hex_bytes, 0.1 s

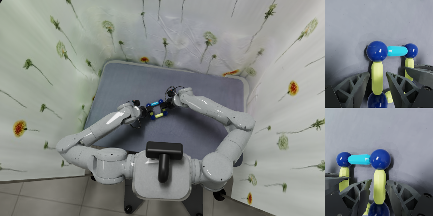R 18 1194 391, -50 86 8, 83 46 31, 28. L -67 1195 364, 44 84 31, 80 -53 28, 28. Camera 1216, 1 95 31, 100 -1 0

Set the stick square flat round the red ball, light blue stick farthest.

8007FD804800800800D4C8008008007FE8117F1D51
